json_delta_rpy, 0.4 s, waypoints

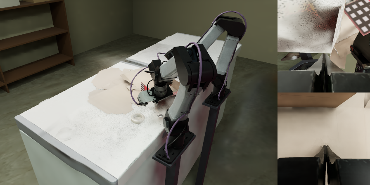R 297 -89 23, 58 52 -62, 81 -45 38, 0. L 176 8 58, 26 -49 -83, 80 -37 47, 0. Camera -284 844 651, 52 -68 -52, -80 -60 0

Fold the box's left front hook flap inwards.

{"right": {"position": {"x": -4.5, "y": -2.1, "z": -4.8}, "rotation": {"roll": -0.5, "pitch": 1.6, "yaw": -0.4}}, "left": {"position": {"x": 48.9, "y": -12.4, "z": 19.5}, "rotation": {"roll": 0.2, "pitch": -3.0, "yaw": 0.4}}}
